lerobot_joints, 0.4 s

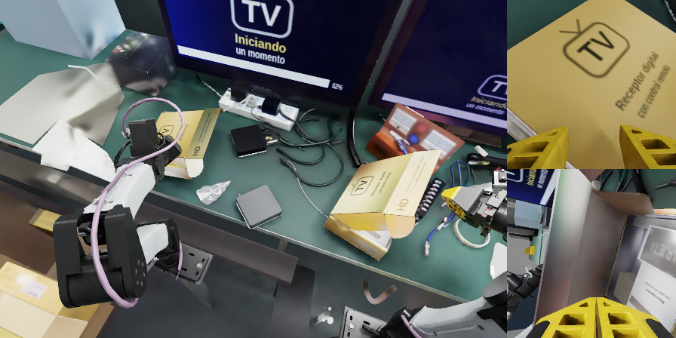R joints -35 93 69 -79 -67 -32, 293 -302 218, 47 80 -38, 11 -48 -87, 0. L joints 28 55 23 -9 1 -32, 254 415 108, 66 34 -67, 71 -58 41, 35. Camera -123 -3 750, 52 20 -83, 35 -94 0
{"right_j1.pos": -35.2, "right_j2.pos": 92.7, "right_j3.pos": 69.2, "right_j4.pos": -78.6, "right_j5.pos": -67.0, "right_j6.pos": -32.4, "right_grip.pos": 0, "left_j1.pos": 28.5, "left_j2.pos": 55.5, "left_j3.pos": 23.0, "left_j4.pos": -9.3, "left_j5.pos": 1.1, "left_j6.pos": -32.3, "left_grip.pos": 37}

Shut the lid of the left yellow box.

{"right_j1.pos": -35.2, "right_j2.pos": 92.7, "right_j3.pos": 69.2, "right_j4.pos": -78.6, "right_j5.pos": -67.0, "right_j6.pos": -32.4, "right_grip.pos": 0, "left_j1.pos": 24.7, "left_j2.pos": 59.1, "left_j3.pos": 20.4, "left_j4.pos": -4.6, "left_j5.pos": -4.9, "left_j6.pos": -35.5, "left_grip.pos": 38}
